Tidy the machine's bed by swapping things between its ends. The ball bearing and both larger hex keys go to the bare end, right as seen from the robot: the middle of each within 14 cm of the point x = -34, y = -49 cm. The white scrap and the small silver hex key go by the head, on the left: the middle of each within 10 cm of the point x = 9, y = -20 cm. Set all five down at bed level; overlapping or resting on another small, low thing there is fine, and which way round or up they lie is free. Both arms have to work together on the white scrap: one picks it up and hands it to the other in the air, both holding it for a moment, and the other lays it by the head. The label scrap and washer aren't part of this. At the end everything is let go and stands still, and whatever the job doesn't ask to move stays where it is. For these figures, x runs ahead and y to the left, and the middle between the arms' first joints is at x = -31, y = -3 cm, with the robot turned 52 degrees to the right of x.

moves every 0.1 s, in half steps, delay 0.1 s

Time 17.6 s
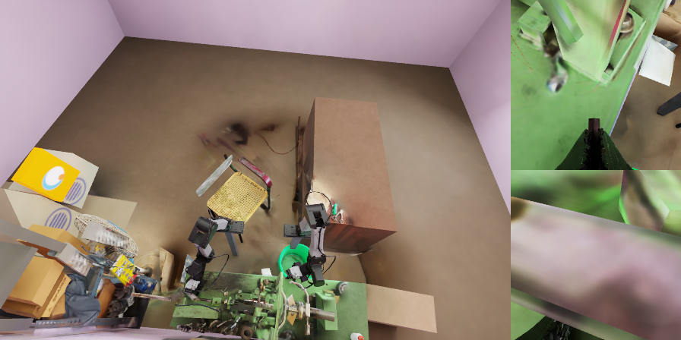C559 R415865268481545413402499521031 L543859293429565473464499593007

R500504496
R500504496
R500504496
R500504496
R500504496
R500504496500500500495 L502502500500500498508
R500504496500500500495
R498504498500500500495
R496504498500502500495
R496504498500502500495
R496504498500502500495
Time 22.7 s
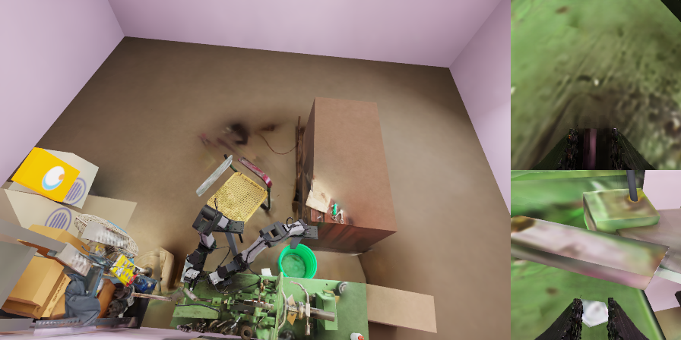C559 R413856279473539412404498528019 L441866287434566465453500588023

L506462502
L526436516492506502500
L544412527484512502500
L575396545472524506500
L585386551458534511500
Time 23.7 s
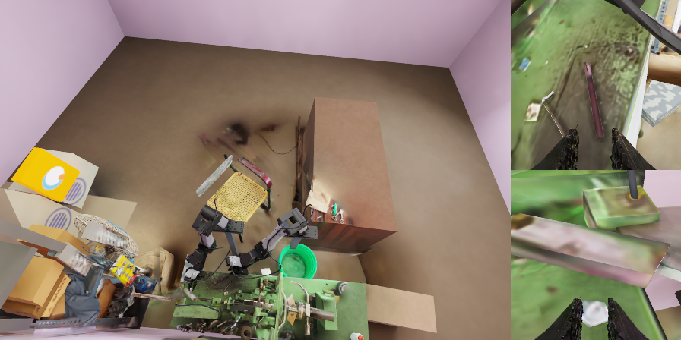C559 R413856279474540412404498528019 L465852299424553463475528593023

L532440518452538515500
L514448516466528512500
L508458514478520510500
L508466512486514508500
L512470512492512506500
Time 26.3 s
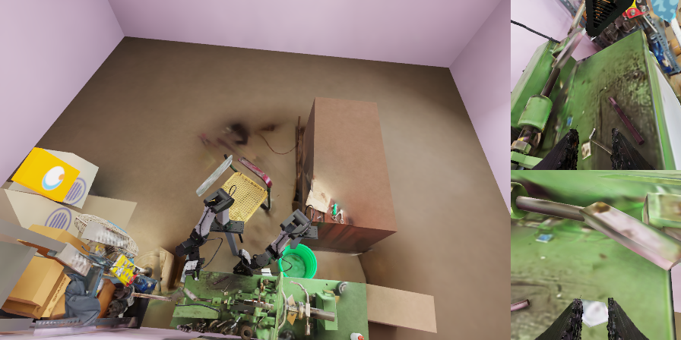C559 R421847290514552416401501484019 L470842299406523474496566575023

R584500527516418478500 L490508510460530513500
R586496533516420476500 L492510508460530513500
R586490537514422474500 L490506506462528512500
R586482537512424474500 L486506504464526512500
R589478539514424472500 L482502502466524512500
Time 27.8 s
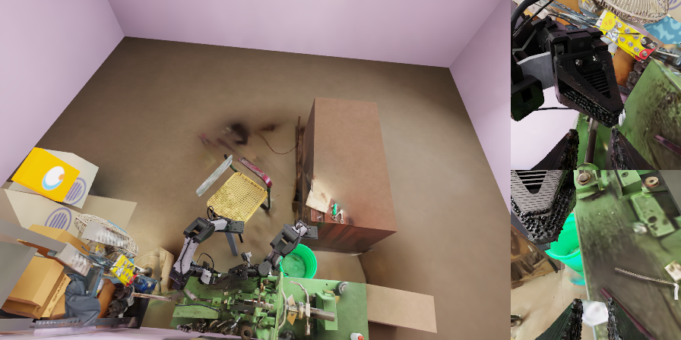C559 R451846295583555494475526407019 L464839298400497500497594533023

R528478520516500486500 L484536498508502492500
R522478518514502486500 L486538500510502492500
R520478518514502486500 L486536500508502492500
R520476516514502486500 L486536500508502492500
R520476516514502486500 L486536500508502492500
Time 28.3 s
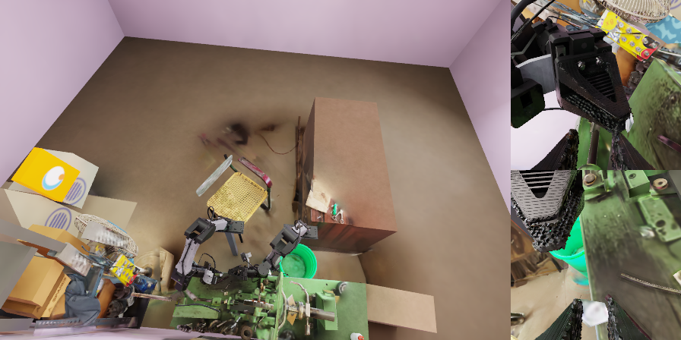C559 R453846295583555496477527407019 L463839298400497500497594533023

R520476516514502486500 L490532502508502492500
R518478514512502488500 L494524504508500494500
R514482510510502490500 L496514504506500494500
R510488508506500492500 L498510502
R506494506 L498508498
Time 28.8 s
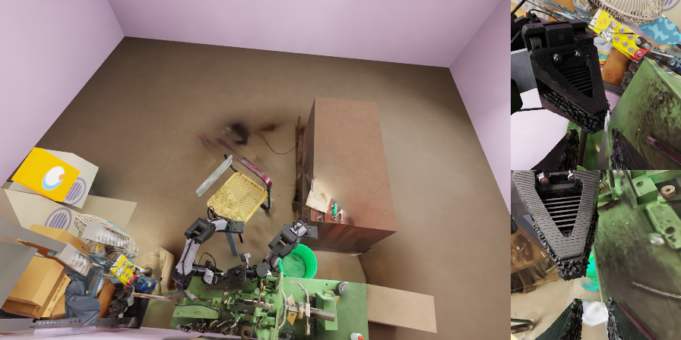C559 R455844297586551498478533408019 L462843298400499502500593536023

R502498502
hold
hold
R498504498
R498504498
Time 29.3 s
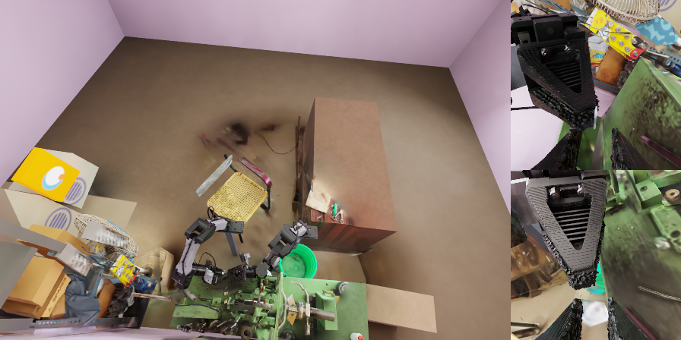C559 R456843298587550498478535409019 L462844298400501502501593537023

R498504498
R498504498
R498504498
hold
hold
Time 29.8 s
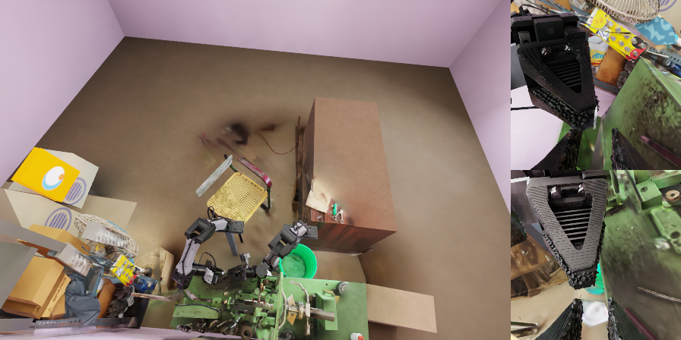C559 R456843298587550498479534408019 L462844298400501502501593537023

L494498498498500502500
L488498494
L484500492498502504500
L482504492
L486506494498502502500
L488504500
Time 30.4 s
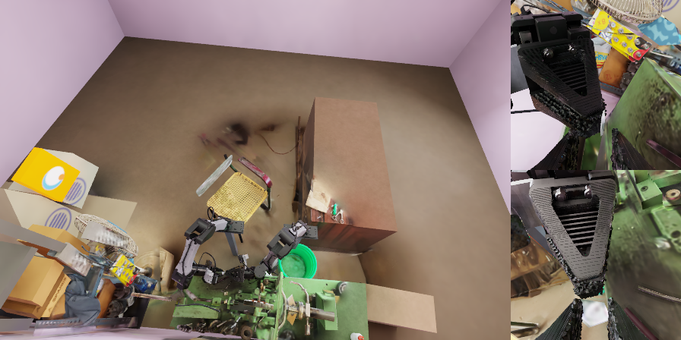C559 R456843298587549499479535409019 L459844297400499503500594535023

L490502500
L490502502
L494504500
L498504498
L500506496
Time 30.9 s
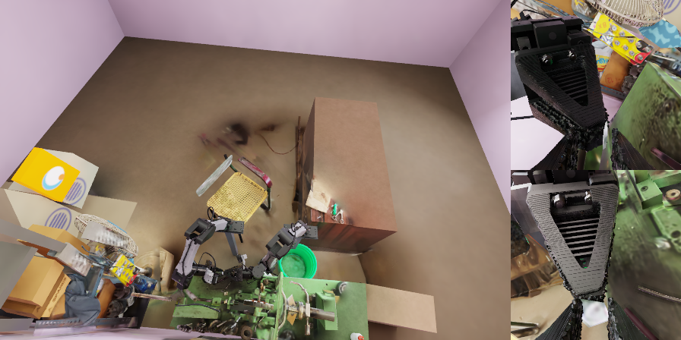C559 R456843298587549499479535409019 L457843297400498504500594534023

L500506496
L500506496
L502506496
L502504498
hold
hold
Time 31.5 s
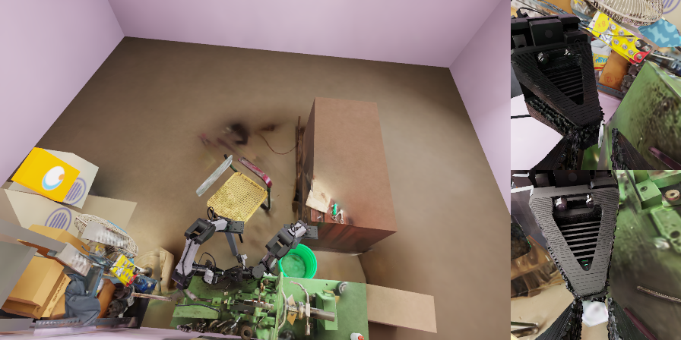C559 R456843297587550498479534409019 L457844297400499504500594535023

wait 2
L500504498
L500508496
L500506496
hold
L500494496
L500494496
L500494496
L500494498
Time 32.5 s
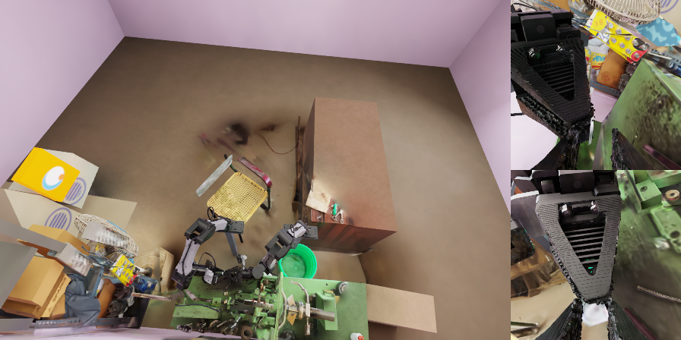C559 R456843297587550498479534408019 L457845297400499503501594535023

L500496500
hold
hold
hold
hold
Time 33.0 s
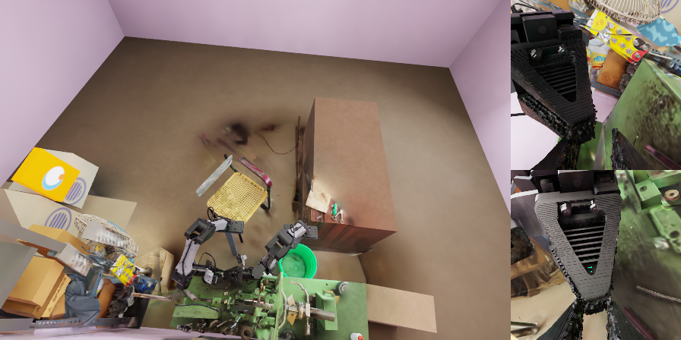C559 R456843297587550498479534408017 L457845297400499503501594535023

hold
hold
hold
hold
R500500502500500500515
R500500502500500500515
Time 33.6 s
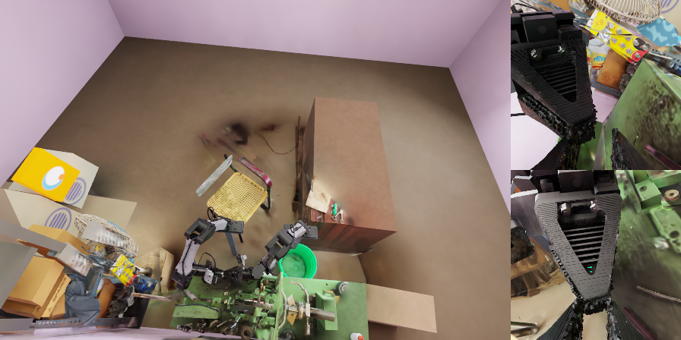C559 R456843297587550498479534408021 L457845297400499503501594535023

R500500502500500500508
hold
hold
hold
R484498502500502502500 L514500502
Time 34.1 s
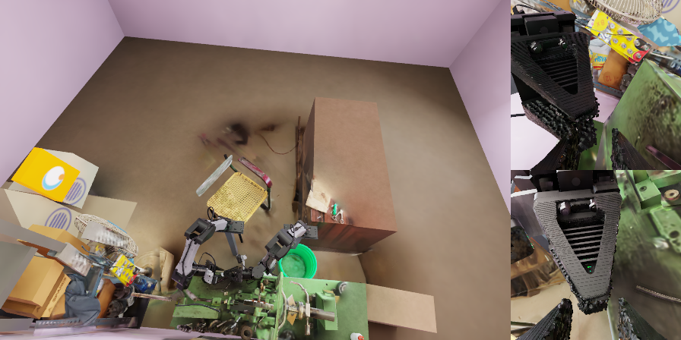C559 R456843297587550498479534408031 L457845297400499503500594535023

R466496504 L528498502
R462498504498514508500 L548498509506498496500
R462502506498528510500 L570498513512494492500
R476506510498538514500 L568484523528486484500
R486504508494546520500 L556460529538478480500
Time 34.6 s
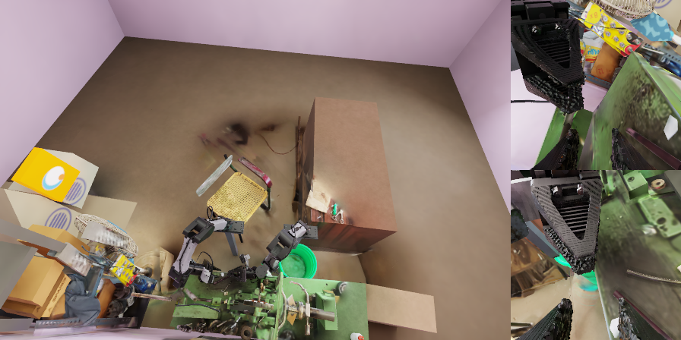C559 R451845298585552492471533410031 L463848298400503500503592539023

R488502496490552524500 L540458527544474475500
R486504486486558524500 L534482522550470471500
R482510480486562524500 L526516520546476471500
R478510476484564522500 L524538520542482471500
R476508470484562522500 L520540514532488478500
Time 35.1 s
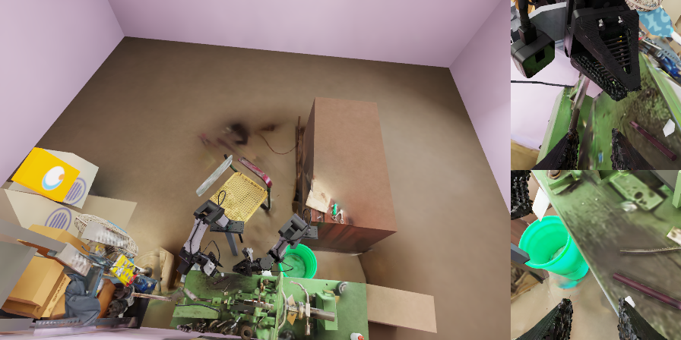C559 R452848303570564469443525422031 L470838301401512488503584554023

R474508468484560524500 L516530514524492484500
R474508468484558524500 L512518516516496490500
R476508470484554524500 L510510516512498492500
R476506468484552522500 L510506518510500494500
R474504466482552522500 L510504518510500494500
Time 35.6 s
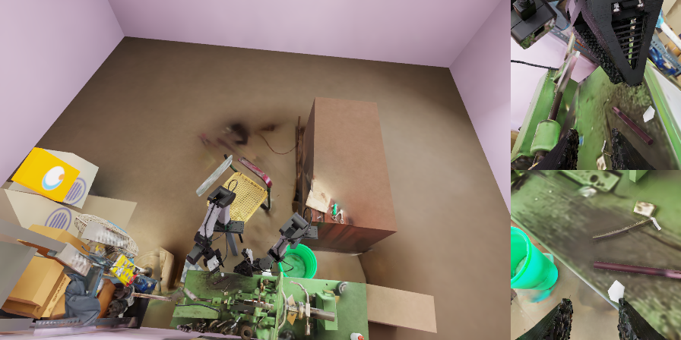C559 R452852304548571448419513444031 L471842301403519485506579561023

R478508466482548522500 L508500516508500496500
R480510466480546520500 L504500510
R482516462480536516500 L502502504
R485518458480526512500 L500504500
R481508456478518510500 L500502500
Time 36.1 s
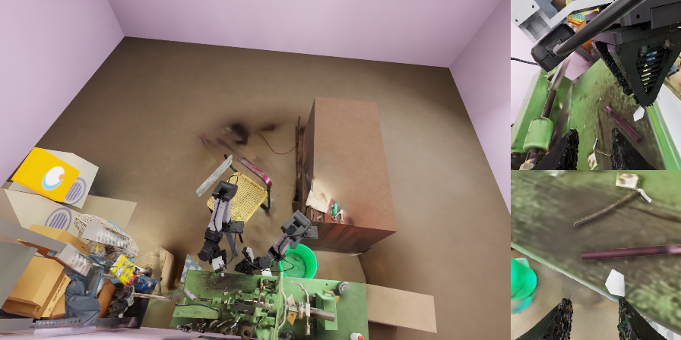C559 R454860304529575441408505461031 L472842303404522485508576564023

R481502458478514508500
R480488462476510506500
R484480466478508506500
R488476470480506506500
R488478474482506504500
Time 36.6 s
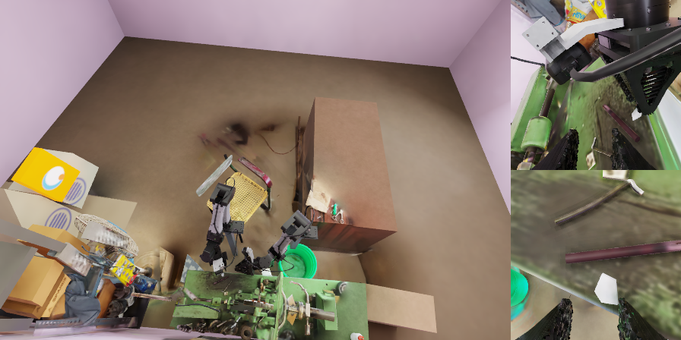C559 R453864302525575438406503465031 L472843303404522485508576565023

R490480476484504504500
R490480478484504504500
R492482480486504504500
R492484484488504504500
R494484486490502504500
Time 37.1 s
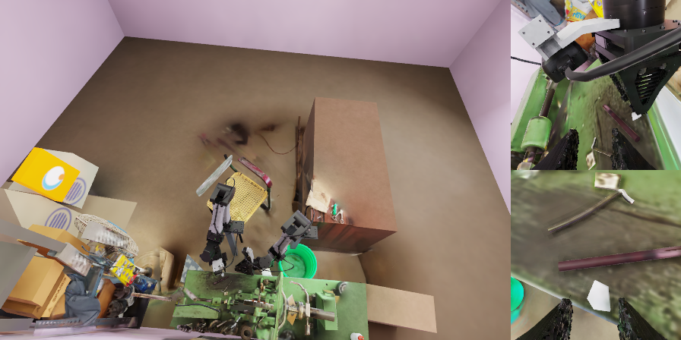C559 R452864301523573435406501467031 L472843303404522485508576565023

R498486488492500502500
R500490494
R500496498
hold
hold
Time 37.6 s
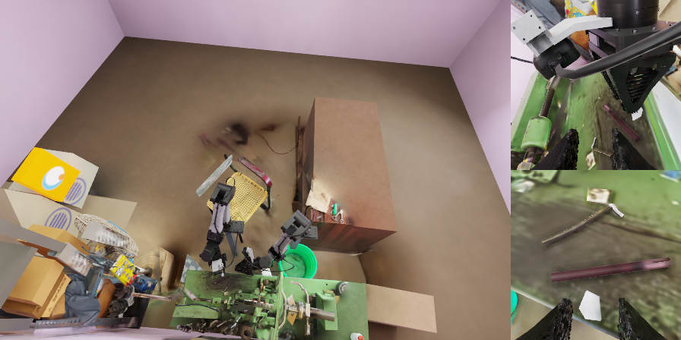C559 R451862299522570432405498468031 L472843303404522485508576565023

hold
R504514502504492504495
R508526502508484508495
R508530502510484508500
R506526500510488506500
R502514494506492504500
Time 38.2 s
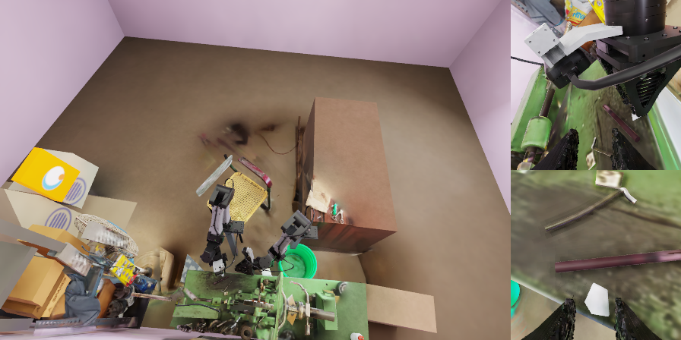C559 R452866301524574437407499464027 L472843303404522485508576565023

R498510490506494502500
R496506488504494502500
R498506492504496502500
R500506498
R500506498
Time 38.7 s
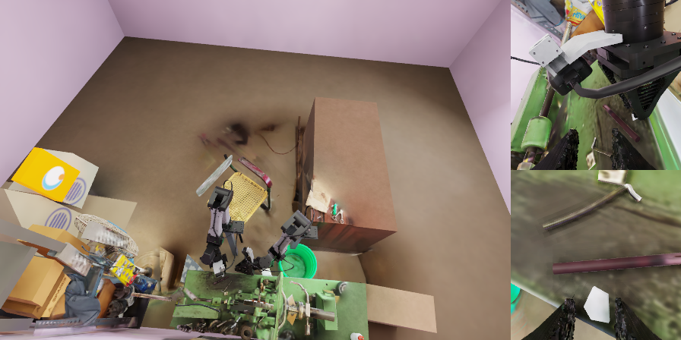C559 R452867300524575438407499463027 L472843303404522485508576565023

R500506498
R500506498
R500506500
R500506502
R500506504
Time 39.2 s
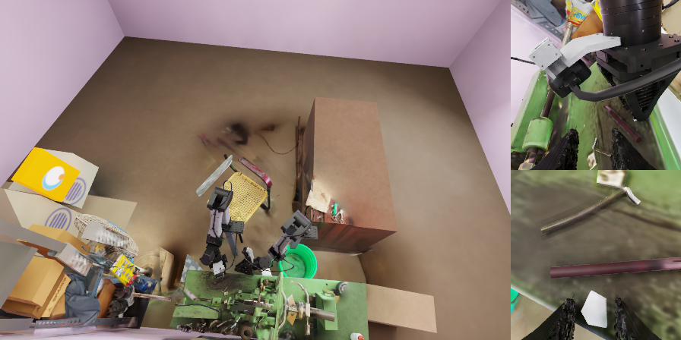C559 R452867299525575438408499462027 L472842303404522485507576564023

R500506506
R500506506
R500506508
R500506508
R500506506504500500495
R500506508504500500495
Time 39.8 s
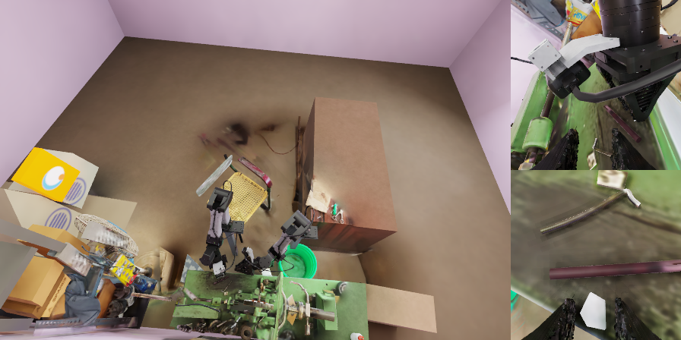C559 R452867298525575438408498461026 L472842303404522485507576564023

R500506506504500500495
R500504506504500500495
R500504506502500500495
R498504506502500500495
R498504504502502500495
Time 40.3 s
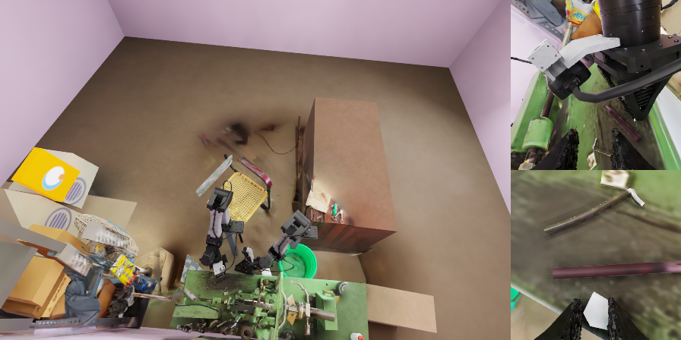C559 R453867299526575439408499460018 L472842303404522485507576564023

R498504504502502500495
R498504504502502500495
R496504504502502502495
R498504504502502502495
R496492500502502502508
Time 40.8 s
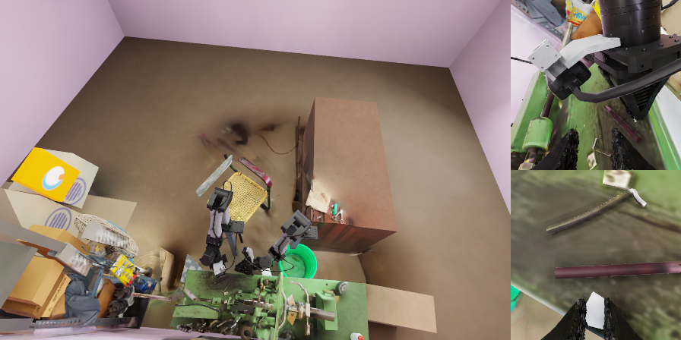C559 R453867299526575439408499460014 L472842303404522485507576564023

R496480496
R496460490
R498442484
R500438480494500500500 L500500500498500502500
R502442476490498498500 L498500498
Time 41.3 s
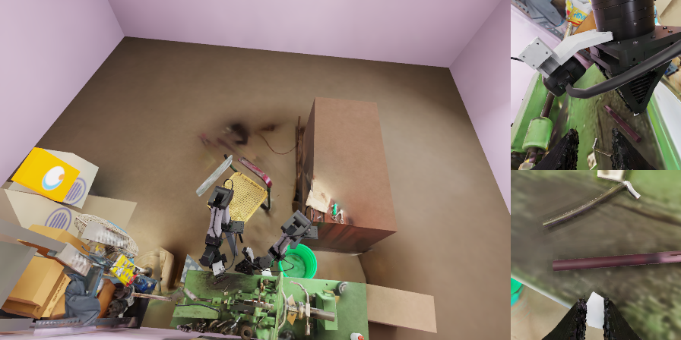C559 R452864300524579443408500462014 L472842303404522485507576564023

R506458482490498498500 L496502498494504504500
R506468482490498498500 L494508496492504504500
R504466478486498498500 L490510494486508504500
R504464474484498498500 L486504492482510508500
R504462472482498498500 L480496490474512512500
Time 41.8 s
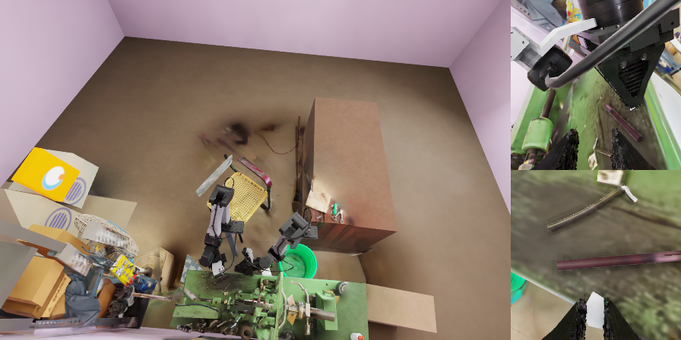C559 R452863300524580445407502462014 L472845302403521485507579561023

R504462472482498500500 L474488486470514516500
R502462472486490498500 L470480482464516520500
R500466476490482496500 L468476480462518522500
R498470486500462492500 L470476482462518522500
R498482502510444488500 L474478484464518520500
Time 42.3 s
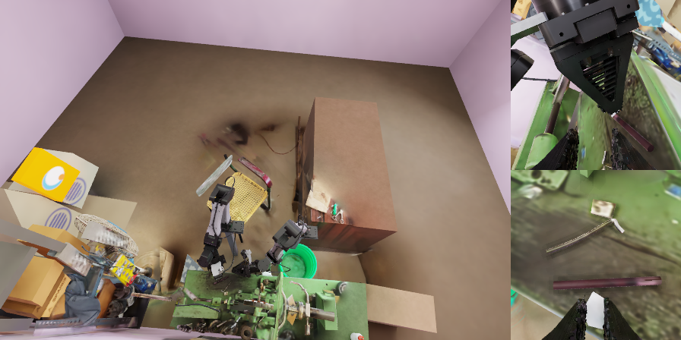C559 R451856296525577441409497458014 L467847301401513490506588548023

R500486512518430486500 L478480484466516518500
R510486522520418484500 L480482482470514516500
R518486532522414480500 L480486480474512514500
R523486542524412478500 L478488480476510512500
R523484550526416476500 L480490480482508510500
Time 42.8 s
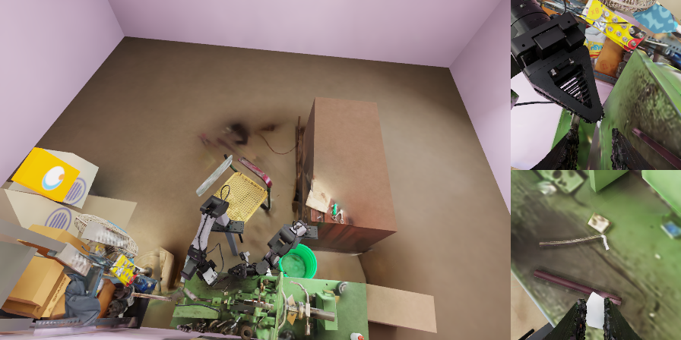C559 R444851290544581461433501426014 L462846299400503497501595532023

R525482554526420474500 L480492482486506508500
R525480556528426474500 L480494484492504504500
R525480558530432474500 L480496486494504502500
R529480558530440478500 L480498486
R533480560532446480500 L482504486
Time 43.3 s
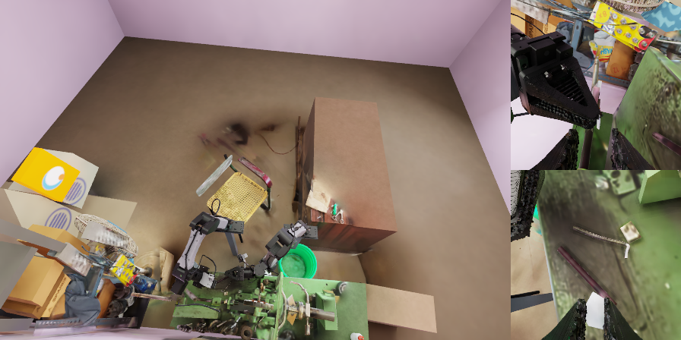C559 R443846288559580491473509404014 L458844296400498498498597524023

R543484557530462482500 L484512490
R551490553528476484500 L486516494504502496500
R541498549526488486500 L490516496506502496500
R529500542524494488500 L490514496506502496500
R519502540522498488500 L492512494506502496500
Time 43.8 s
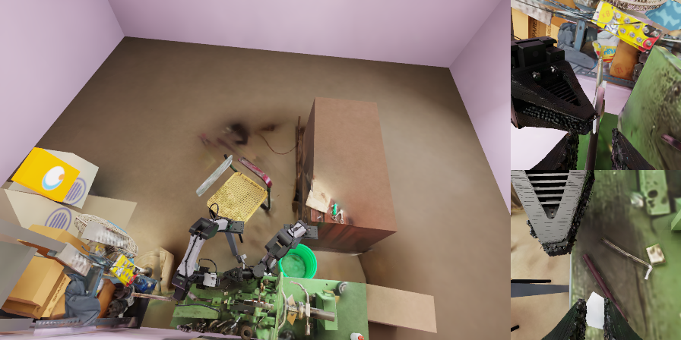C559 R447844291561579506492514401014 L457844296400497499496597523023

R519502540522498490500 L492512494504502496500
R516502538522498490500 L494514496506502496500
R516502538522498490500 L496514500506502496500
R516504536520498490500 L498512502506502496500
R514506530518500492500 L500506502
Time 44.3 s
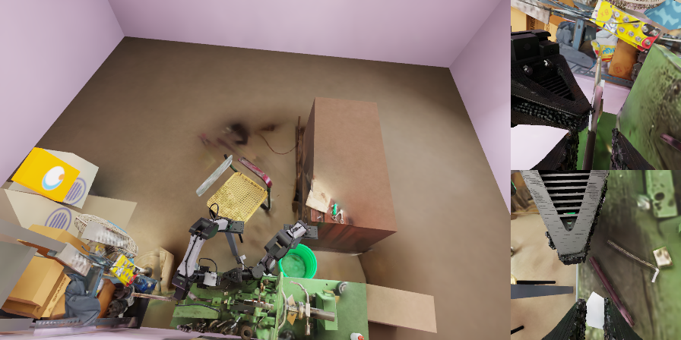C559 R448843292562578509493517402014 L456845295400498499497597523023

R510506522514500494500
R506504510508500496500
R502502504
hold
hold
